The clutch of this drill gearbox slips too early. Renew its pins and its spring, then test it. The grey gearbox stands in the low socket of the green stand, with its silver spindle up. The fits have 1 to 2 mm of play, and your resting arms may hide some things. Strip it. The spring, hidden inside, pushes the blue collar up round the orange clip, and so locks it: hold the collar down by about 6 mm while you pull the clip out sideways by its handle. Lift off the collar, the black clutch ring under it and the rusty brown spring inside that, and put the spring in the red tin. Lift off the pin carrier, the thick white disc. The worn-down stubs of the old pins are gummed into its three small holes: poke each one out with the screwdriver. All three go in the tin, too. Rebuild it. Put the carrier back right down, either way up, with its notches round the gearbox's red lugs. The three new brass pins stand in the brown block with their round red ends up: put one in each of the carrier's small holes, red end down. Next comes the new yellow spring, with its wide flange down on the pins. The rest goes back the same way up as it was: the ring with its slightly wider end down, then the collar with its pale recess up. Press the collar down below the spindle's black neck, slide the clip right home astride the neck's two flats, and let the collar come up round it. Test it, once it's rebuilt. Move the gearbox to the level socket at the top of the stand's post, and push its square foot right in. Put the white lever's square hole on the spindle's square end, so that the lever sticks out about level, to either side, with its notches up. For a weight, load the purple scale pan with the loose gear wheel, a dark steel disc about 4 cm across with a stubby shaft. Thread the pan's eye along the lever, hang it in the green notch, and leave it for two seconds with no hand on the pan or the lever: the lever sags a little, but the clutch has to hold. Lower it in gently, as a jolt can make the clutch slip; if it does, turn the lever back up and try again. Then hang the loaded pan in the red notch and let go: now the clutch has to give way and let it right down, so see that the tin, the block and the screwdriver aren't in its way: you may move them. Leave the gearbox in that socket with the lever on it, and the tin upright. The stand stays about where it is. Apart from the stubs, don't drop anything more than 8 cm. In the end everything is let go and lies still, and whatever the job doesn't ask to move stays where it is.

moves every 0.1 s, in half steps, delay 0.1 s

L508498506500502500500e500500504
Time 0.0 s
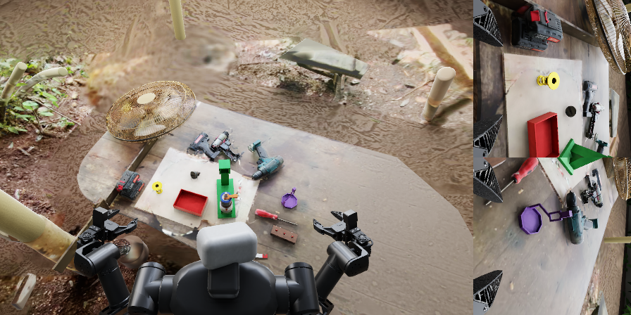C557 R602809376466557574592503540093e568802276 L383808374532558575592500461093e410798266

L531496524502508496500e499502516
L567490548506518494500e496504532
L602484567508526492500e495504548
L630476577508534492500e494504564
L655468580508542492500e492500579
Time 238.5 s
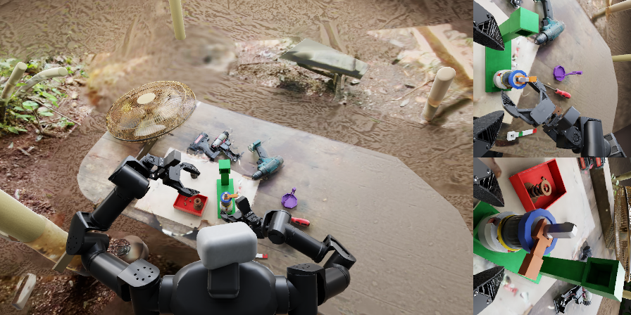C557 R494820392452558566581499559083e599780310 L468767390576564506507500400084e378748321

R494512496498506502500
R496510498500506502500
R494512496500506500500
R494512498500506500500
R494512496500506500500
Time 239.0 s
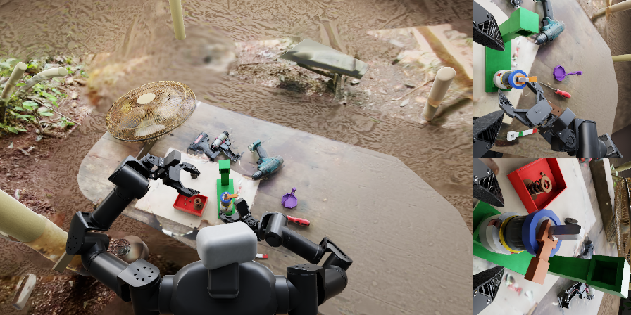C557 R493822392456557569584499554083e596783308 L468767390576564506507500400084e378748321

R496512498498506500500
R494512496498506502500
R496508498
R498506496
hold
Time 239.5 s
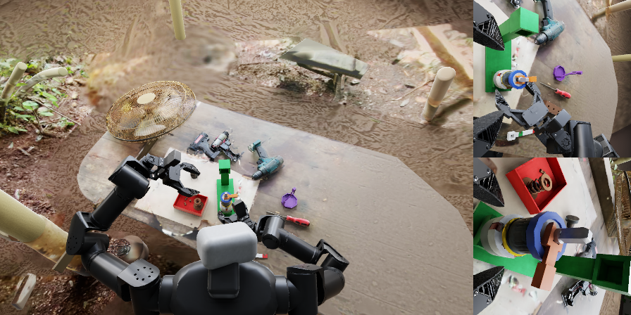C557 R492824391459557571586500551083e594785307 L468767390576564506507500400084e378748321

hold
R498504502
R496506506
R494508506
R494506506
R494506506
R494506508
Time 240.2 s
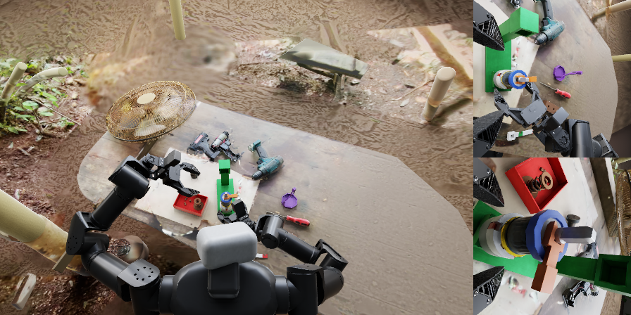C557 R492825392459558571586500550083e593785308 L468767390576564506507500400084e378748321

R494506508
R494506506
R494504506
R494504506
R494504506
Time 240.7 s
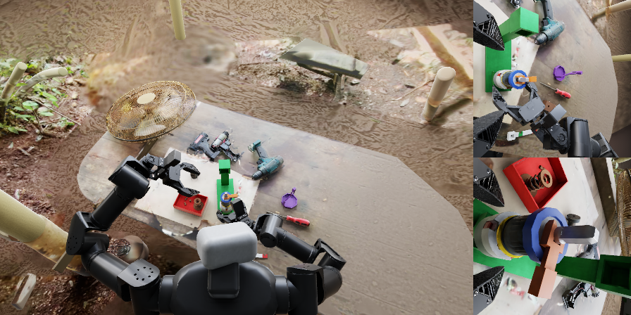C557 R491826394459558571586500550083e592786309 L468767390576564506507500400084e378748321

R494506506
R496504504500500500460
R498500502500500498460
R498500500500500500460
R498500500500500500460
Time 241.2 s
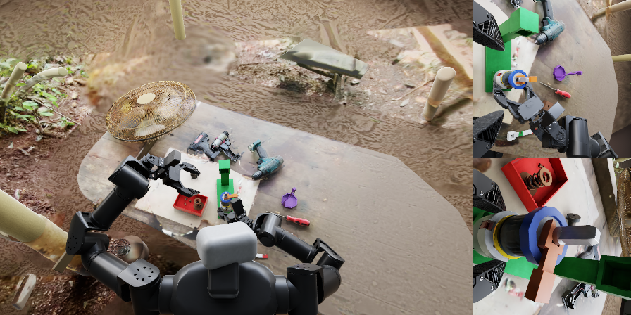C557 R490827395459558571586500550063e591786309 L468767390576564506507500400084e378748321

R498500500500500500460
R500500500500500500460
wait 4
R500482500
R500462500
R498446502
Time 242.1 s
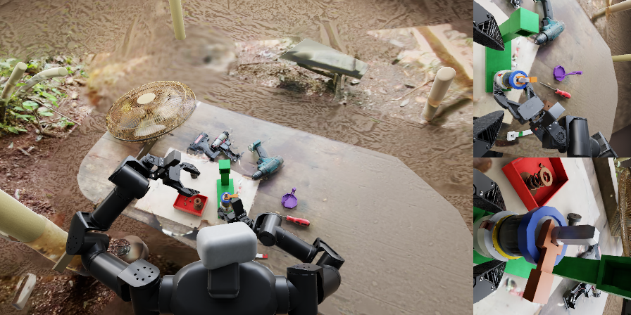C557 R491826395460559570587500550063e591786310 L468767390576564506507500400084e378748321

R494438504
R494458504
R494476506
R496488504
R496488504
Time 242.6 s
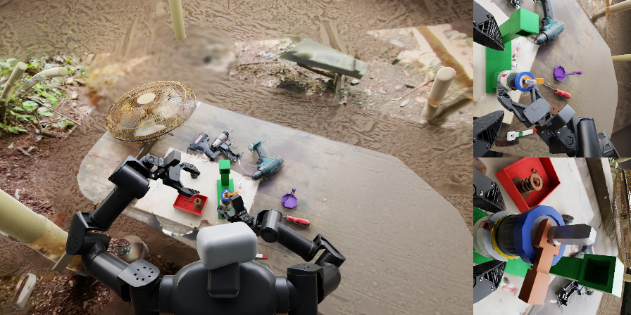C557 R490819394460559570586499550063e591785312 L468767390576564506507500400084e378748321

R496488504
R496488504
R496488504
R498490504
R498494504
R498496502
hold
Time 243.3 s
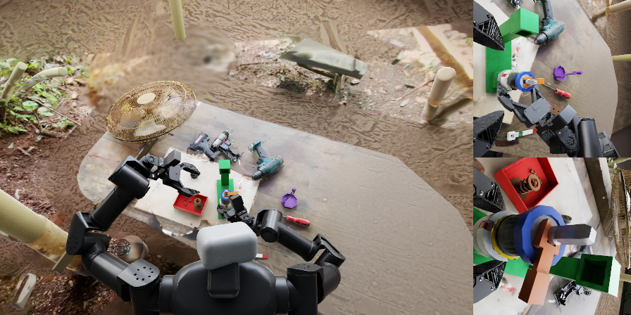C557 R490818395459558570586500550063e591784312 L468767390576564506507500400084e378748321

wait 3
R500496504506494496490
R500492506512488491490
R500492506517484483490
R498490506521480481490
R496488506523478481490
R502490506523478479490
